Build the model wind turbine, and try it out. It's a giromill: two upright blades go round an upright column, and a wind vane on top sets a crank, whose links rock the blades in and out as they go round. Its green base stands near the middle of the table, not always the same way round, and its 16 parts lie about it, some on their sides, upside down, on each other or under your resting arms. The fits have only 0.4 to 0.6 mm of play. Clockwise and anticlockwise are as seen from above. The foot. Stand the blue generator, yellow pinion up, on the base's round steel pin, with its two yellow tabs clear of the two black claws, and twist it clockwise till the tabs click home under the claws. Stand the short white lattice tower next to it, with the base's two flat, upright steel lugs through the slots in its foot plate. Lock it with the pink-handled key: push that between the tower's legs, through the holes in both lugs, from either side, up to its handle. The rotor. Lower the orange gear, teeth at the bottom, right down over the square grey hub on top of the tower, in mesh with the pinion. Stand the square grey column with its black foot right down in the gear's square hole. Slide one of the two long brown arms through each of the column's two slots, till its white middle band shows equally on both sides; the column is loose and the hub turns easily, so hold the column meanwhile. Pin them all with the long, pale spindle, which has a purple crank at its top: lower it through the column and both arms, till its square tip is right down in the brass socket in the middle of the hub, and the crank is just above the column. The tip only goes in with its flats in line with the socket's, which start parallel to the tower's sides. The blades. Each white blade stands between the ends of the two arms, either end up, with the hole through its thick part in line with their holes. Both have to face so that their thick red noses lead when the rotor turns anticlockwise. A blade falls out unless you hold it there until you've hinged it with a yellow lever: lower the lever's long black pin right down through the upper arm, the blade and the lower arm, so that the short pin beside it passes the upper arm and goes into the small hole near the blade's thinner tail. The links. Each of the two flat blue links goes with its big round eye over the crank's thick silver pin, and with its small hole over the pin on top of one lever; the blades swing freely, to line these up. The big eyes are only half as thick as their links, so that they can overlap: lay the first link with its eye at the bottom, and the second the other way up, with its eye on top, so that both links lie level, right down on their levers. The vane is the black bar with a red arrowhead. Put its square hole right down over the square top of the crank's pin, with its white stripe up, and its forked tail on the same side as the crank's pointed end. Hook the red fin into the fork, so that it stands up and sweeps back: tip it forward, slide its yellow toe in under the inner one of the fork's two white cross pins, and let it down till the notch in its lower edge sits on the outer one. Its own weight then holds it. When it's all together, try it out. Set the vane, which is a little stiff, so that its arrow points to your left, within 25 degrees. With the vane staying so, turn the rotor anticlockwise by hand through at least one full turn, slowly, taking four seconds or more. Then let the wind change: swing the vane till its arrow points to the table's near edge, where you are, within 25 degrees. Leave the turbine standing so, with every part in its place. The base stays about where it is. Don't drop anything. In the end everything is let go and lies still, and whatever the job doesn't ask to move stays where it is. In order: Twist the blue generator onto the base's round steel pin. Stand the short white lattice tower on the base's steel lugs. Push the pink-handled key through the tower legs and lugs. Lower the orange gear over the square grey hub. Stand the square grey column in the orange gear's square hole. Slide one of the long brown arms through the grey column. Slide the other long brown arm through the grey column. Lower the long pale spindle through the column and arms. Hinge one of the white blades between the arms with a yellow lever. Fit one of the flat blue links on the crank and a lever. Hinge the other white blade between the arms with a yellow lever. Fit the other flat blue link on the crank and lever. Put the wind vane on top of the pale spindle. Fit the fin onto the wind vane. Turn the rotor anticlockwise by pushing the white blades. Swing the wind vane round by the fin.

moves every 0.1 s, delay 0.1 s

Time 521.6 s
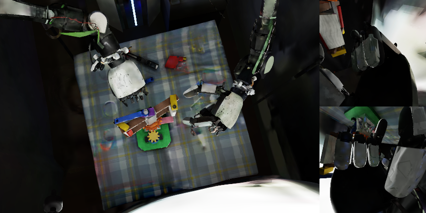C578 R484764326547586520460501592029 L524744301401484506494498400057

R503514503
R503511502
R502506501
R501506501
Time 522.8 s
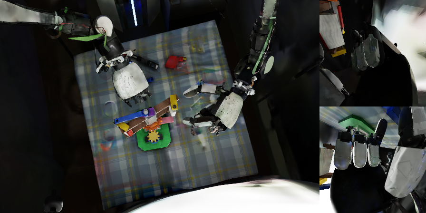C578 R485771327546586520460500591029 L524744301401484506494498400057

R499502500
R500503500
R500504500
R500504500
R500504500
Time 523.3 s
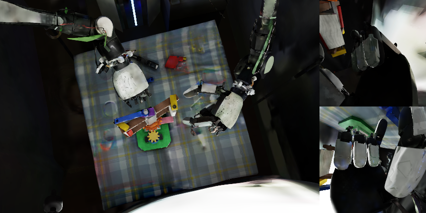C578 R485773327546586520460500592029 L524744301401484506494498400057

R500503500
R500503500
R500504500
R500500500
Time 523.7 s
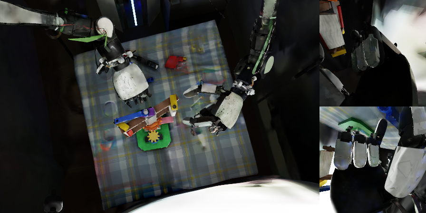C578 R485773326546586520460501592030 L524744301401484506494498400057

hold
hold
hold
R500501500500500500490
R501502500500500500490
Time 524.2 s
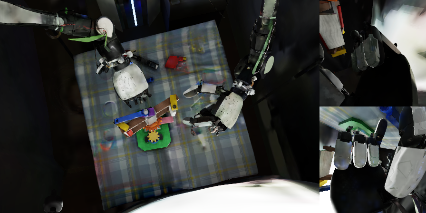C578 R485773326546586520460501592030 L524744301401484506494498400057

R501502500500500500495
hold
hold
hold
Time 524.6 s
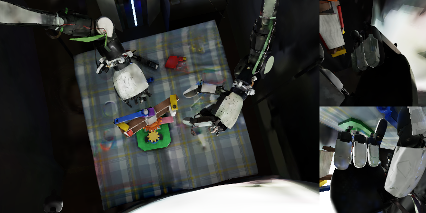C578 R485773327546586520460500592027 L524744301401484506494498400057

hold
R500500499500500500488
R500499499500500500488
R499499498499500500492
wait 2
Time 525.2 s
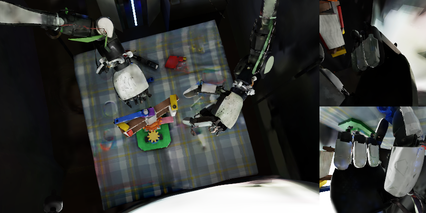C578 R485773326546587520460501592015 L524744301401484506494498400057

hold
hold
R502503501500500500495
R503504501500500500495
R502503501
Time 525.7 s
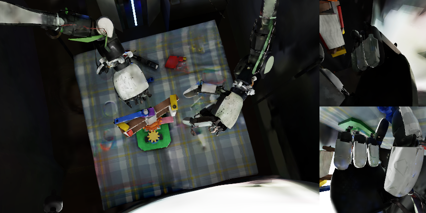C578 R485774326546587519460501592012 L524744301401484506494498400057

R501502501
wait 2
R501502501
R501502500
R501502500
R501502500
R501502500
R500501500501500500491
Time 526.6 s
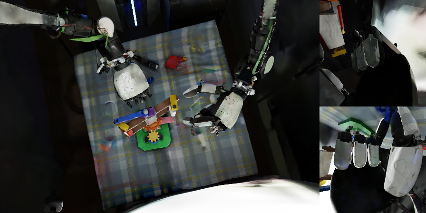C578 R485774326546587519460501592011 L524744301401484506494498400057

R500500500501500500491
R500500499500500500494
R500500499500500499495
R500500500500500499495
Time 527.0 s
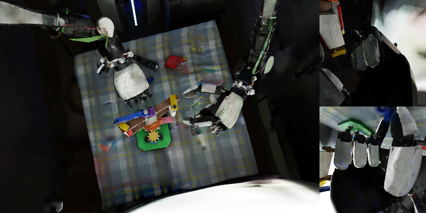C578 R486774327546587519460501592010 L524744301401484506494498400057

R501502501
R502504501
R501503500
R500503500
